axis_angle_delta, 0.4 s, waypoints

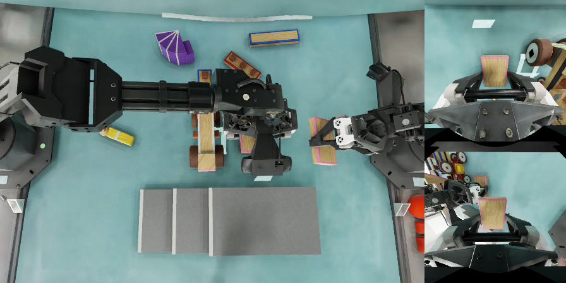R -13 -234 98, -4 60 -80, 2 -80 -60, 63. L 36 -98 18, 0 0 -100, -2 100 0, 63. Camera -131 8 668, 21 -1 -98, 0 -100 1

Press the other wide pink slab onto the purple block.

right position: 0.1 -0.2 -0.8; rotation: -0.87 -0.38 0.31 2.1; gripper: 2.2
left position: 0.0 0.1 7.1; rotation: -1.00 -0.02 0.01 1.9; gripper: 2.2
